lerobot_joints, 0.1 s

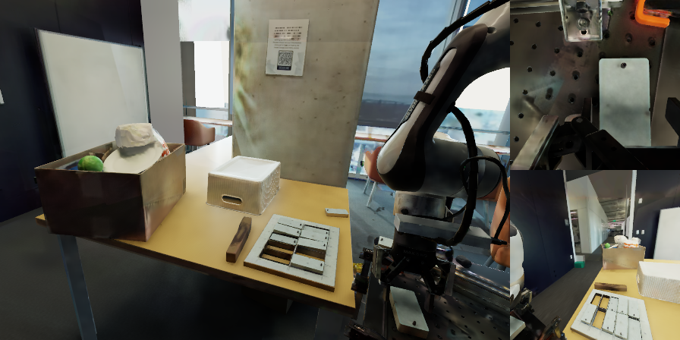R joints 25 6 -26 -166 63 152 15, 265 26 158, -9 39 -92, 98 22 0, 73. Camera 352 525 559, 46 -83 -32, -86 -50 5
{"j1.pos": 25.5, "j2.pos": 6.1, "j3.pos": -26.3, "j4.pos": -166.3, "j5.pos": 63.3, "j6.pos": 152.3, "j7.pos": 15.1, "grip.pos": 82}

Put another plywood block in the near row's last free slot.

{"j1.pos": 25.4, "j2.pos": 6.3, "j3.pos": -26.1, "j4.pos": -166.7, "j5.pos": 63.2, "j6.pos": 153.0, "j7.pos": 15.1, "grip.pos": 83}
